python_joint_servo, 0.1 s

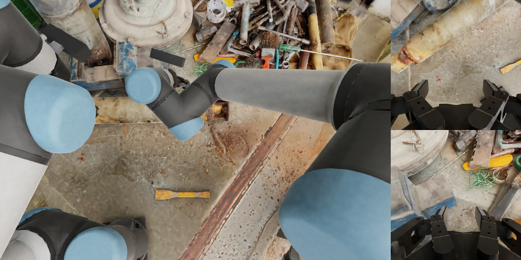R joints -142 -66 108 -154 -122 60, 494 89 132, 57 -22 -79, -44 -90 -7, 44. L joints -203 -116 116 -89 -89 17, 332 313 306, -1 2 -100, -65 -76 -1, 85. Camera 63 68 767, 35 -4 -94, -13 -99 -1
right.servo_j([-2.477, -1.151, 1.894, -2.687, -2.123, 1.039])
right.gripper.move(0.044)
left.servo_j([-3.547, -2.030, 2.020, -1.551, -1.557, 0.300])
left.gripper.move(0.085)

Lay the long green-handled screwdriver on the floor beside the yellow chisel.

right.servo_j([-2.719, -1.179, 1.842, -2.519, -1.991, 1.157])
